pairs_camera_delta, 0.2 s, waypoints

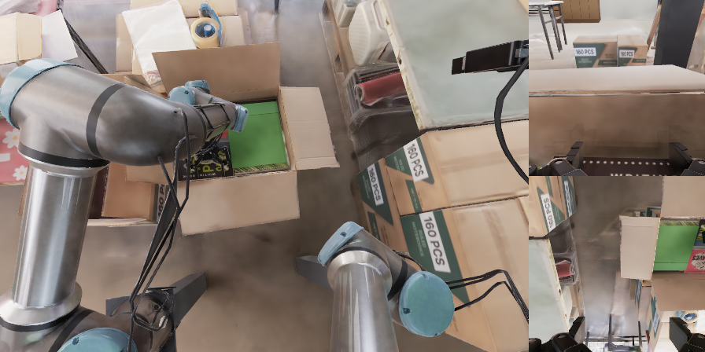R 335 -173 404, -16 -24 96, -98 12 -13, 87. L -192 3 929, 8 95 29, -99 11 -10, 88. Camera 1156, 8 -26 -96

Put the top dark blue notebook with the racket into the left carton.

L: position x=+1 y=+3 z=+1 rotation rx=-0.2 ry=+0.0 rz=+0.0
